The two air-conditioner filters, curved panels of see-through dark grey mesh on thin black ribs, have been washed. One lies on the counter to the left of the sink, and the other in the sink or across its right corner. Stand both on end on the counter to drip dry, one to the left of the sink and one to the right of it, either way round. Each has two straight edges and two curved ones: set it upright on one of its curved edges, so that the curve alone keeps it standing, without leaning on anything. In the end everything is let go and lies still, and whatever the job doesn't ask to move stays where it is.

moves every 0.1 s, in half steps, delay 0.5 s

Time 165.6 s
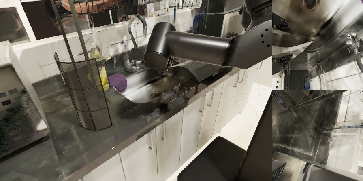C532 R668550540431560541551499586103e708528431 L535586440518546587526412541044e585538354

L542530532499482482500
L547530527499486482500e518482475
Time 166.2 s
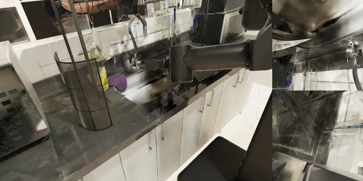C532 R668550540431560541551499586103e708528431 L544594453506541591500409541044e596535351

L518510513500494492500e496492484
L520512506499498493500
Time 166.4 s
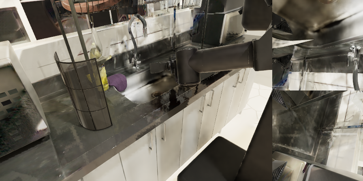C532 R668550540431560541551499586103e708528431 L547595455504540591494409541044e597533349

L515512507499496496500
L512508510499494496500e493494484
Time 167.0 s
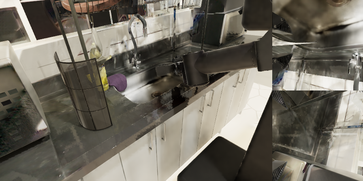C532 R668550540431560541551499586103e708528431 L551598458501541591485410540044e599532347

Le493498493
hold
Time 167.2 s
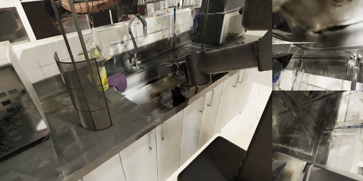C532 R668550540431560541551499586103e708528431 L552599460499541591482410540044e598531345

L504504499
hold
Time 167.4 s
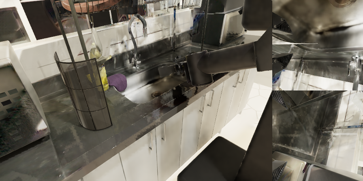C532 R668550540431560541551499586103e708528431 L553599460499541591481410540044e598531345

hold
hold
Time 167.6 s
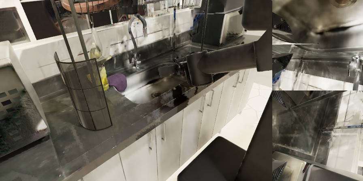C532 R668550540431560541551499586103e708528431 L553599460499541591481410540044e597531345

hold
hold
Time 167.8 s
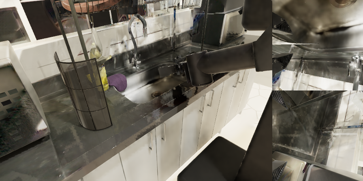C532 R668550540431560541551499586103e708528431 L553599460499541591481410540044e597531345

hold
L498512527503502500495
L499524554504504499495
L496518559506504500500
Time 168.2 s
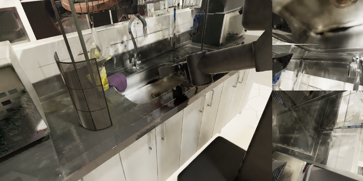C532 R668550540431560541551499586103e708528431 L553600460499541591481410540044e597531344

L493516562504502502489e449524521
L495522568504500502490e443524524
L504514545501504501492
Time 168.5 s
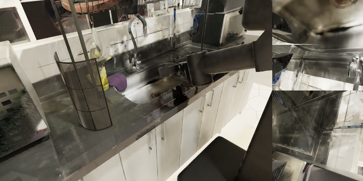C532 R668550540431560541551499586103e708528431 L554602463500541591481410540042e595533347

L503510538501502501491
L498512541501500501493
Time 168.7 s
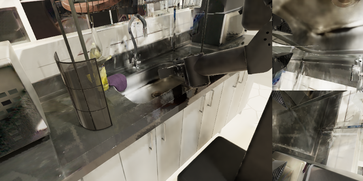C532 R668550540431560541551499586103e708528431 L553604468501539592481410539039e592535350

L501506533501500499471e470508512
L497496517503500500474e473502498
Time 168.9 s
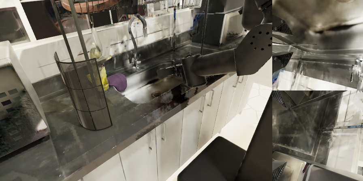C532 R668550540431560541551499586103e708528431 L553606473501538592481409538033e589537351

L501500501500504503484
hold
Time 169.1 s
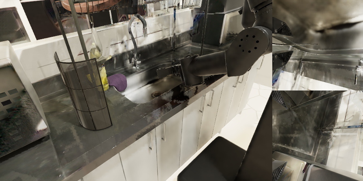C532 R668550540431560541551499586103e708528431 L553608476501539592482409538029e586538354

hold
hold
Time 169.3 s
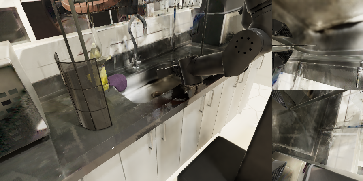C532 R668550540431560541551499586103e708528431 L553608480501538593480409537017e584539355

L499484496
L494464494
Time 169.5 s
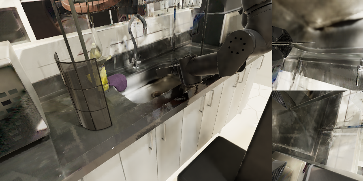C532 R668550540431560541551499586103e708528431 L553608481501537593482409537004e583539355

L489434483
L487412474e485470437
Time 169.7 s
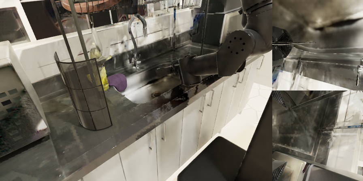C532 R668550540431560541551499586103e708528431 L553608481501537593482409537004e583539355

L492444480e480476453
L504484490
L503496500
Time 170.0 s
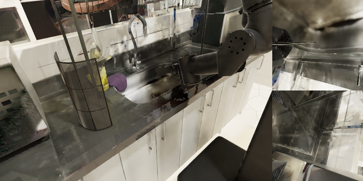C532 R668550540431560541551499586103e708528431 L553606480502539592482410539004e583538353

L498492504
L498492504
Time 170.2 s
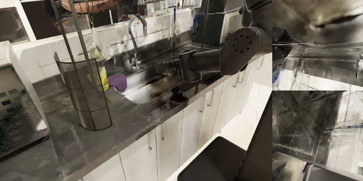C532 R668550540431560541551499586103e708528431 L551597478501538592481409538004e582536349

L498492504
L500492503
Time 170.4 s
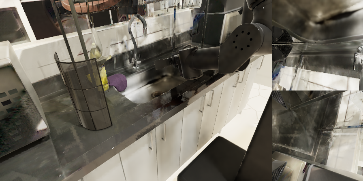C532 R668550540431560541551499586103e708528431 L552596476502539592482409538004e581535346

L499494501
hold
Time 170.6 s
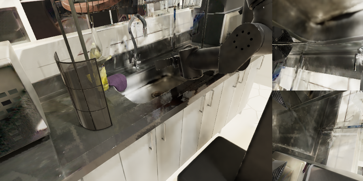C532 R668550540431560541551499586103e708528431 L552596476502539592482409538004e581535346

hold
hold
L523462492501514507497
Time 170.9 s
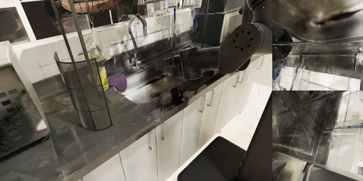C532 R668550540431560541551499586103e708528431 L552595476502538592482409538004e581535346

L546422484502528514497
L557414493502532520497
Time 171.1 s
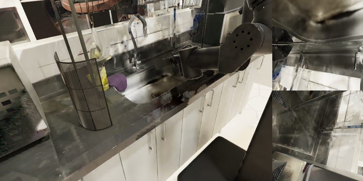C532 R668550540431560541551499586103e708528431 L552595476502538592482409538004e581535346

L564424503502532523497
L575428518505532523497
L579432528507532521497
